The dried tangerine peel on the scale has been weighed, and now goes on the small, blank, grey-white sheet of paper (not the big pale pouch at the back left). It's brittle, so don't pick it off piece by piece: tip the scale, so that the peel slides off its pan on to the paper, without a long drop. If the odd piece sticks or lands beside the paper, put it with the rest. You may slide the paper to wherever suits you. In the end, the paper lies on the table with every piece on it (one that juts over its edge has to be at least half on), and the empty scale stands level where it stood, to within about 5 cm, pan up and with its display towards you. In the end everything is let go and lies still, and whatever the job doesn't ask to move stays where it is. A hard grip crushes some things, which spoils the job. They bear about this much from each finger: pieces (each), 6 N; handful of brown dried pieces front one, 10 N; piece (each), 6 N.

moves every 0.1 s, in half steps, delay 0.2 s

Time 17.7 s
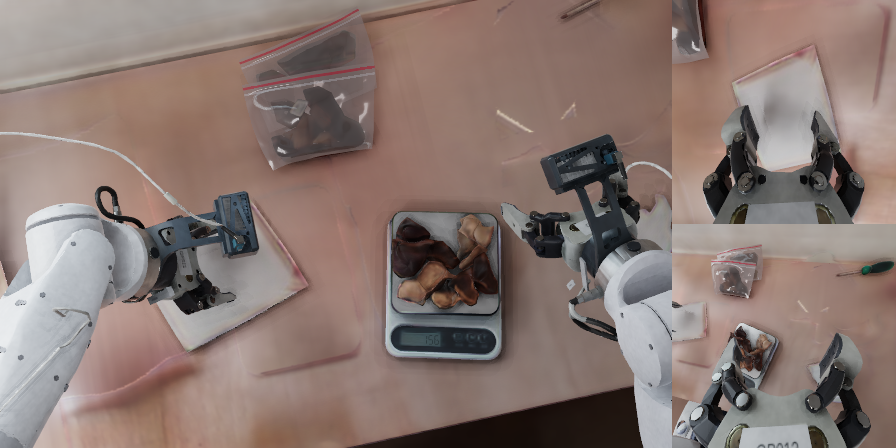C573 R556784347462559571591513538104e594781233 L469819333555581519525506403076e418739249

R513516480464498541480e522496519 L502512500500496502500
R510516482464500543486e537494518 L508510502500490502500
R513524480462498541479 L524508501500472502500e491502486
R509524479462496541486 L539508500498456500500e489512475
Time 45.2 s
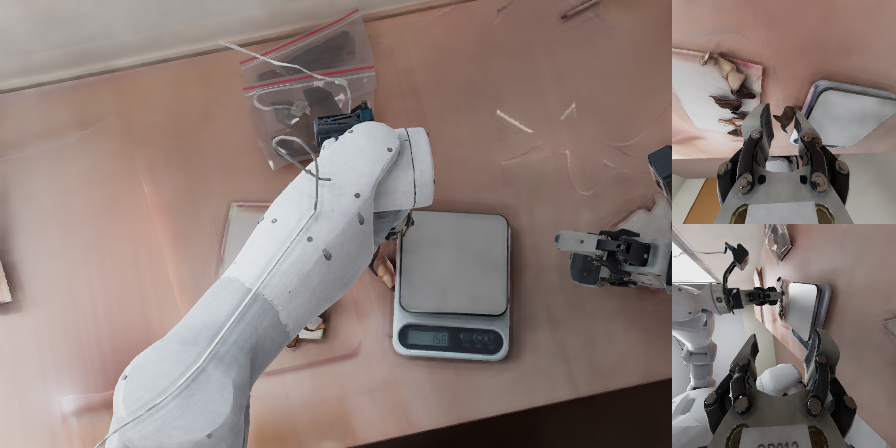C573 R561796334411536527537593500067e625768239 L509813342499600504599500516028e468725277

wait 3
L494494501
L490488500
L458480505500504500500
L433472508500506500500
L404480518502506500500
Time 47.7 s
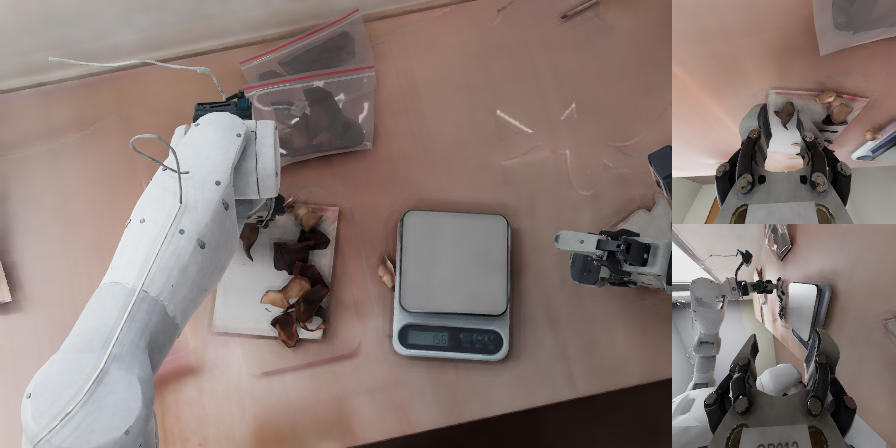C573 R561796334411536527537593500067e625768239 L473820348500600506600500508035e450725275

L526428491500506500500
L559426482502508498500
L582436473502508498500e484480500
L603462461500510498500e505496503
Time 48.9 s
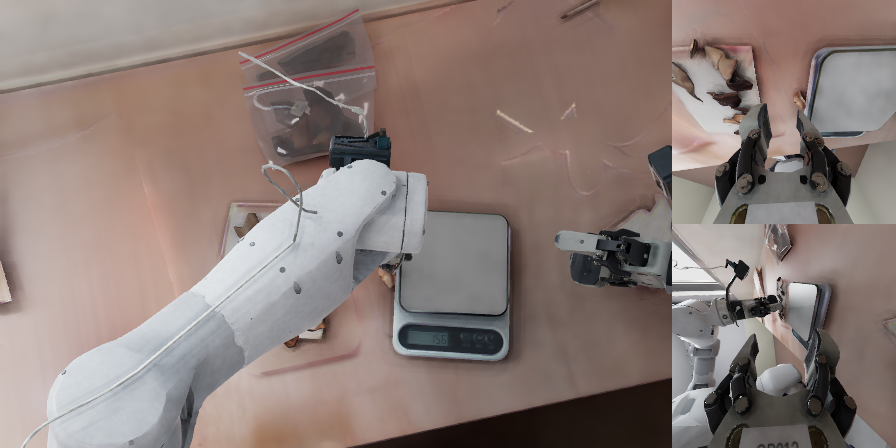C573 R561796334411536527537593500067e625768239 L510816334501600507600500495035e457727276

L508504500
L518500500
L527500500
L531500497
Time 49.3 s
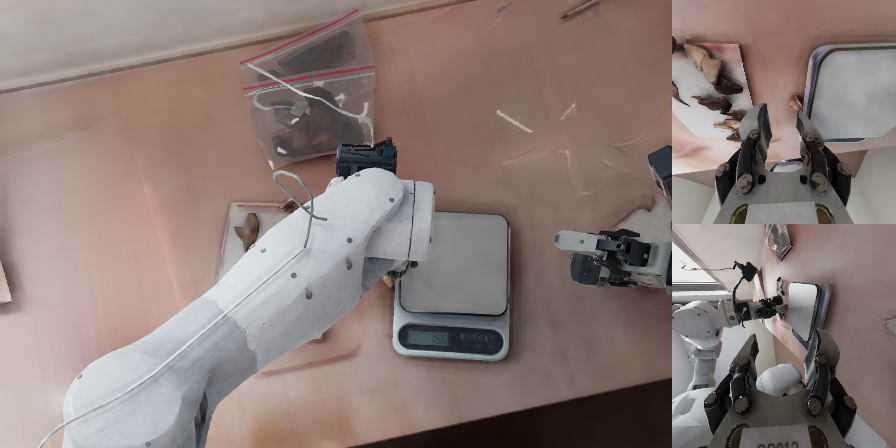C573 R561796334411536527537593500067e625768239 L511818334501600507600500495035e460728276

L529500496
L526502495
L521502496
L507500495
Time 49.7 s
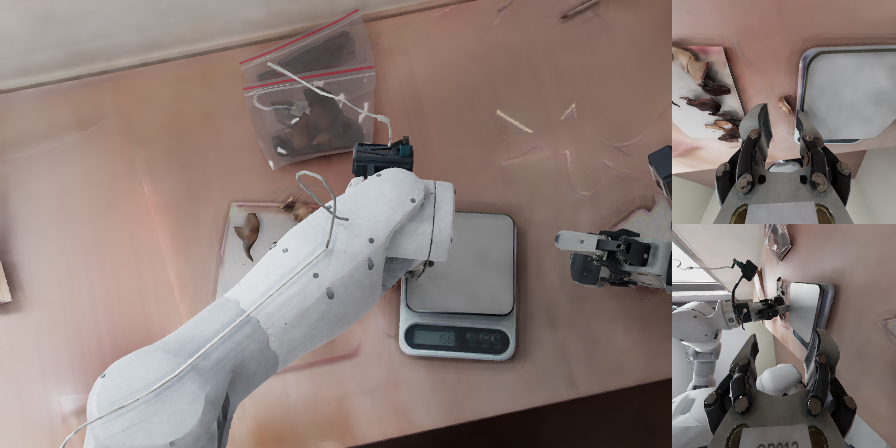C573 R561796334411536527537593500067e625768239 L516817334500600508600500496033e463728276

L499498496
L495496497
L490494500
L494496499
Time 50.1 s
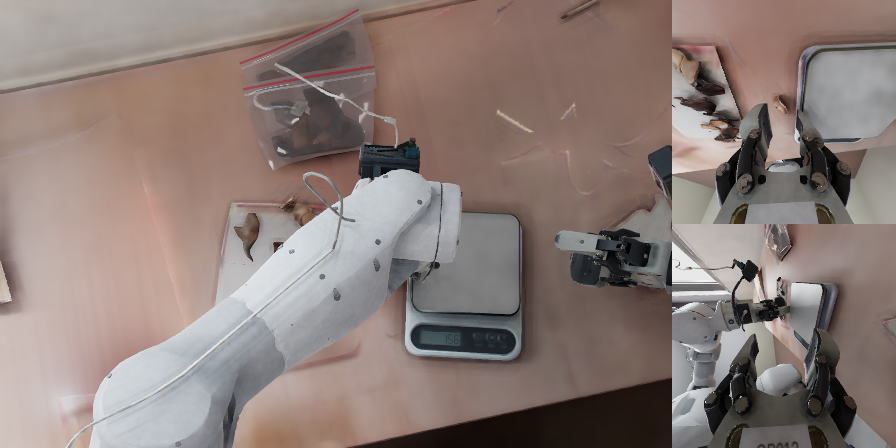C573 R561796334411536527537593500067e625768239 L516818334500600508600500495033e464728276

L498496500
hold
hold
hold
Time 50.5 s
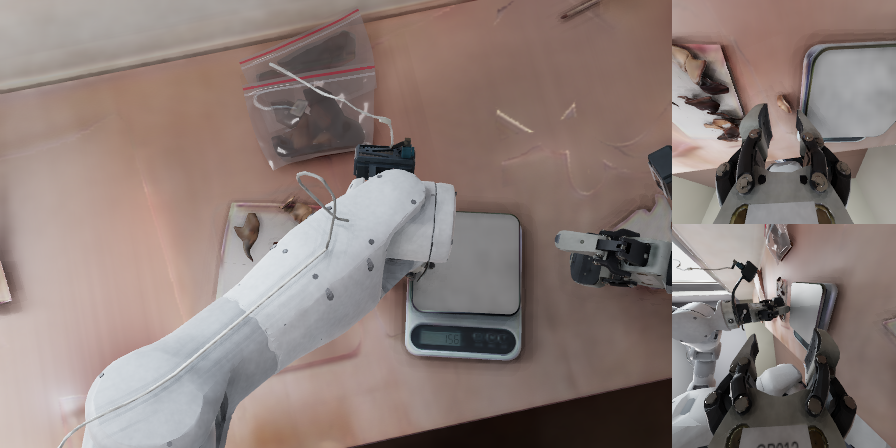C573 R561796334411536527537593500067e625768239 L515817333500600507600500495033e463729276

L500500500498490500491
L500502500498478500491
L502510498500472500494
L505516497500470498500
L503518495498474498500
L503518497498478500500
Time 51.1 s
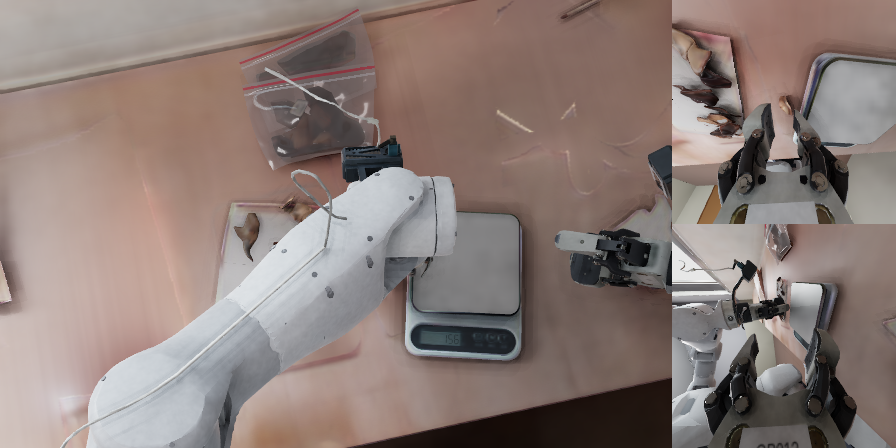C573 R561796334411536527537593500067e625768239 L515818334499600508599500513025e464730275

L503516497500488500500
L505514497
L502510498
L500506500
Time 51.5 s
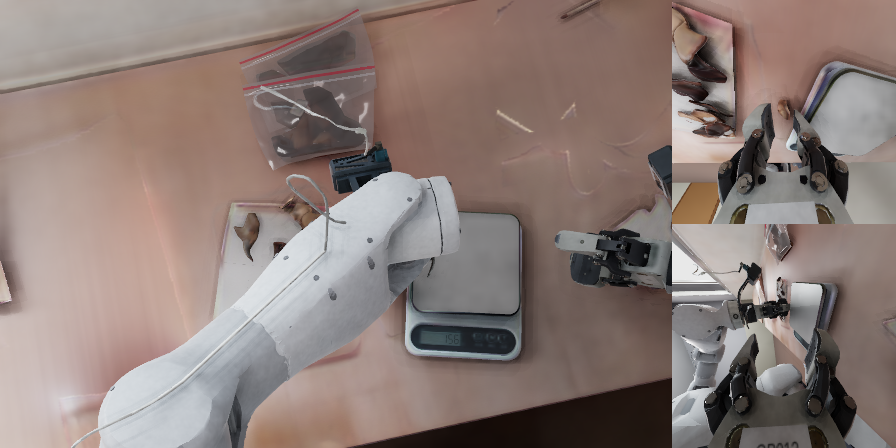C573 R561796334411536527537593500067e625768239 L515821333498600507597500523025e466732274

L502504498500500500491
L502502498500500500491
L502502500500500500494
hold
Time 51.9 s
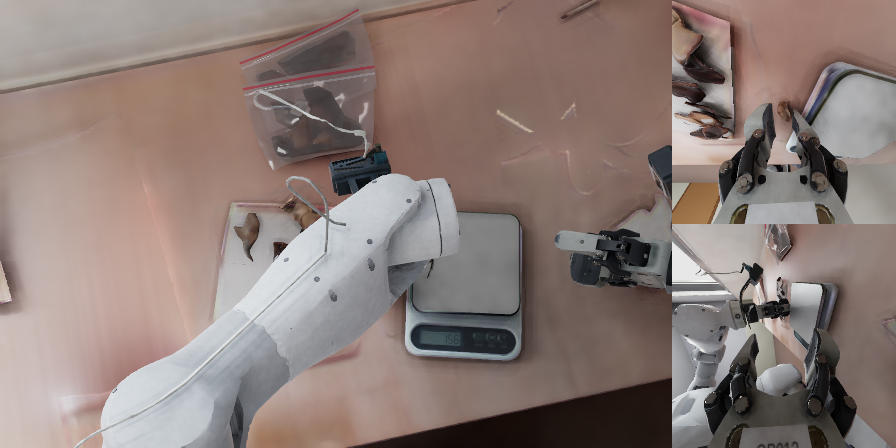C573 R561796334411536527537593500067e625768239 L515822333498600507597500523020e466733274

hold
hold
hold
hold
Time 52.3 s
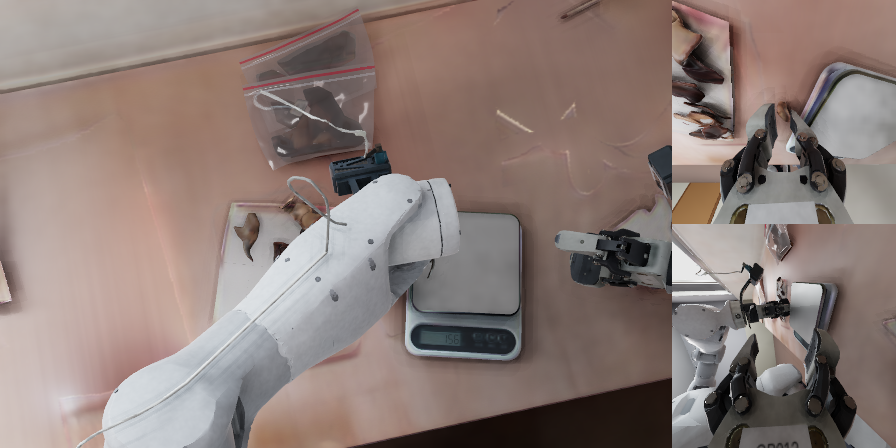C573 R561796334411536527537593500067e625768239 L515822333498600507597500523017e466733274

hold
hold
hold
L500500500500500500506
L500500500500500500506
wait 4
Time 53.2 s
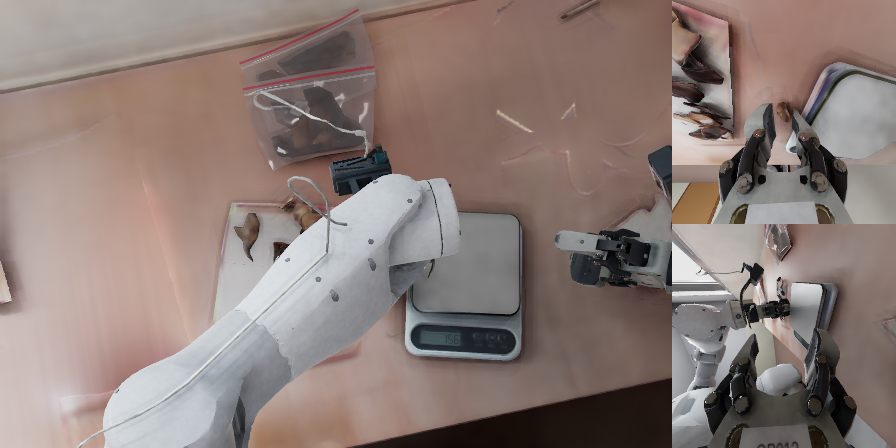C573 R561796334411536527537593500067e625768239 L515822333498600507597500523022e466733274

L500500500500500500493
L500500500500500500493
L500500500500500500495
hold
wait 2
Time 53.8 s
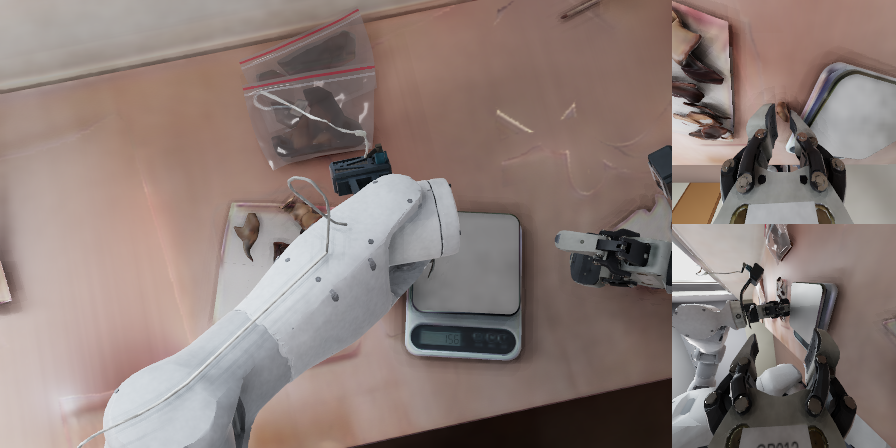C573 R561796334411536527537593500067e625768239 L515822333498600507597500523016e466733274

hold
hold
hold
hold
L500500500500500500505
L500500500500500500505
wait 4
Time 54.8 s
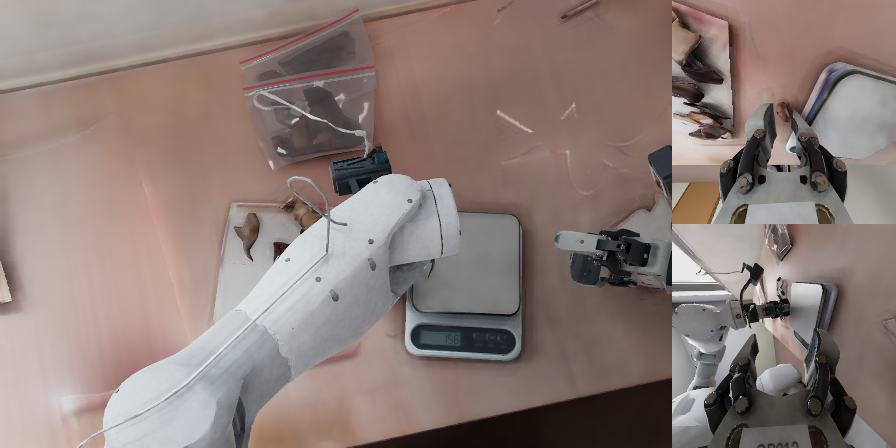C573 R561796334411536527537593500067e625768239 L515822333498600507597500523020e466733274

L500500500500500500494
L500500500500500500493
L500500500500500500495
hold
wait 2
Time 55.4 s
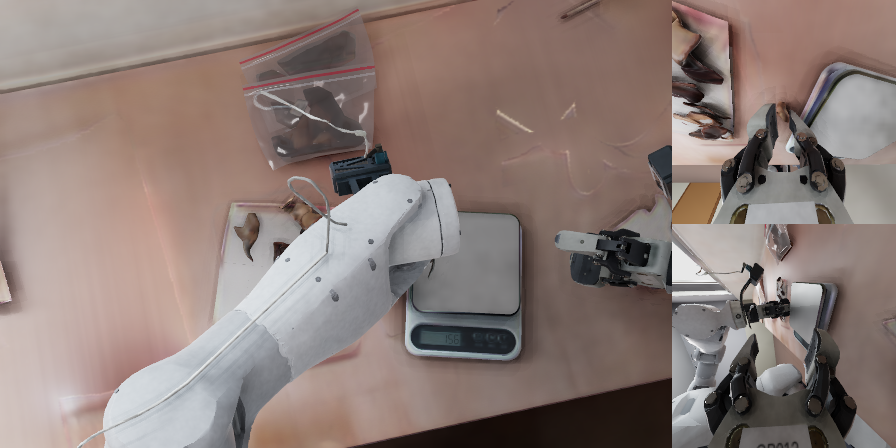C573 R561796334411536527537593500067e625768239 L515822333498600507597500523014e466733274

hold
hold
hold
hold
L500500500500500500506
L500500500500500500506
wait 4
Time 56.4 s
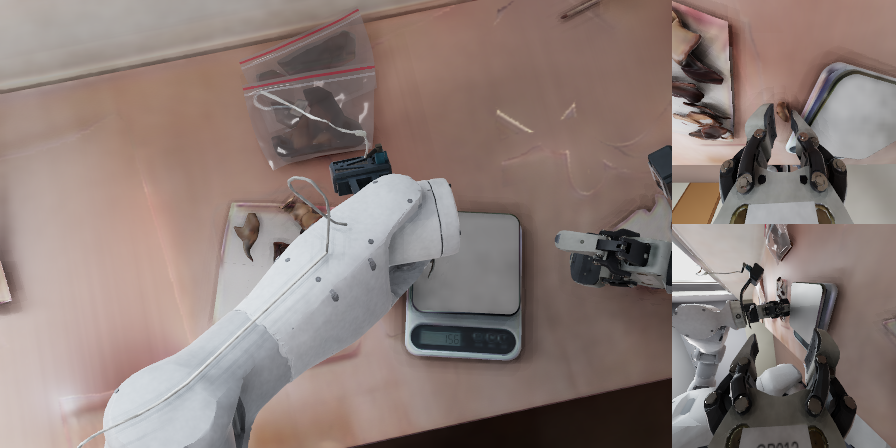C573 R561796334411536527537593500067e625768239 L515822333498600507597500523019e466733274

L500500500500500500493
L500500500500500500492
L500500500500500500495
hold
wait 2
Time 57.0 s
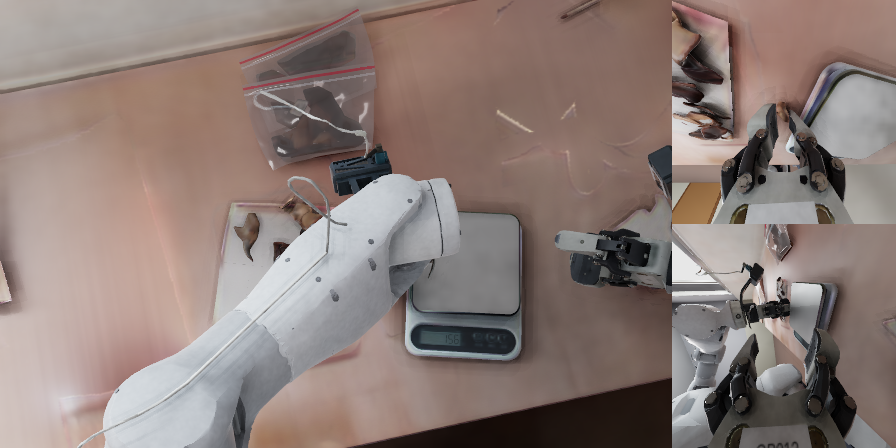C573 R561796334411536527537593500067e625768239 L515822333498600507597500523014e466732274

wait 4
L500496500
L498490500
L496474499
L494458501
L487452501
L484454500
L483470502
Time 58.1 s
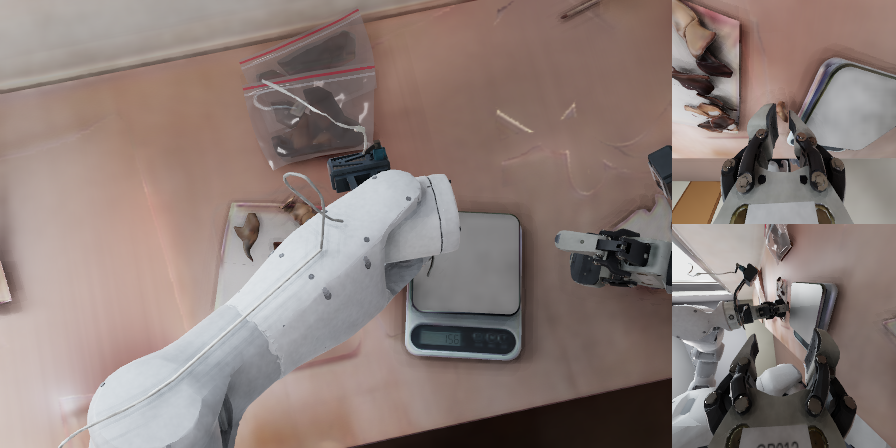C573 R561796334411536527537593500067e625768239 L514816333498600507597500523013e462730275

L491482502
L496492499
L498496500
hold
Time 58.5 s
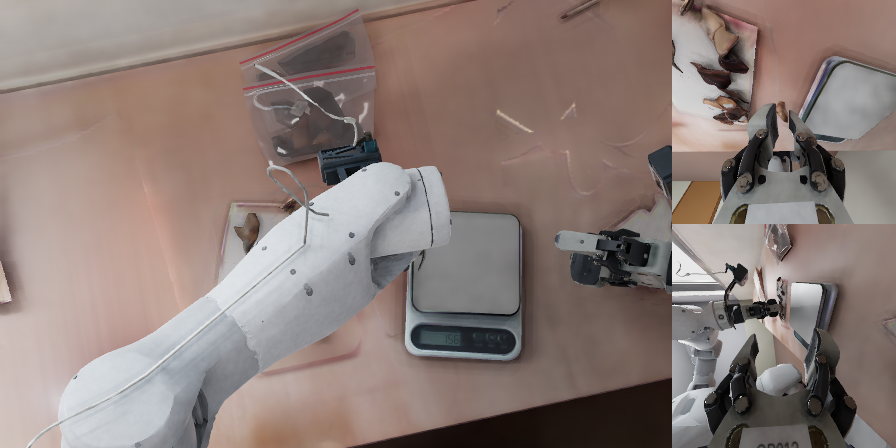C573 R561796334411536527537593500067e625768239 L512812333498600507597500522013e458728276

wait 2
L494494499498502500500
L486488497500504500500
L454482496500510500500
L426478492500514500500
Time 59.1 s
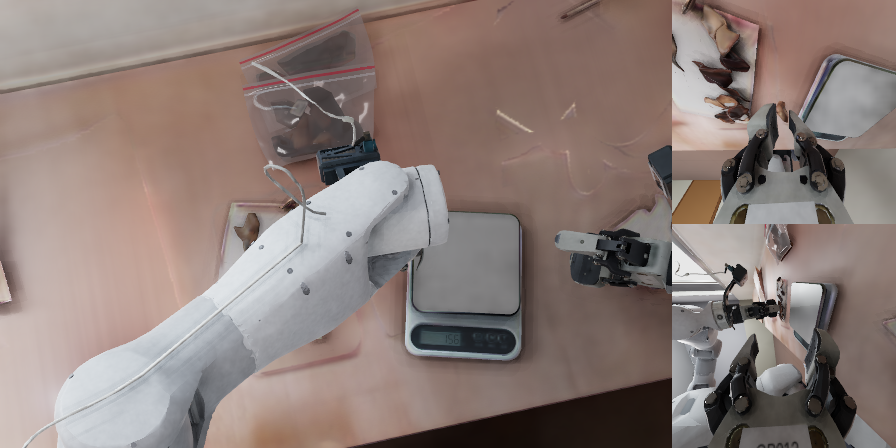C573 R561796334411536527537593500067e625768239 L510811333499600507598500521013e454727275

L397486494502516500500
L389494492502516500500
L386512489500516502500
L390524490500516502500
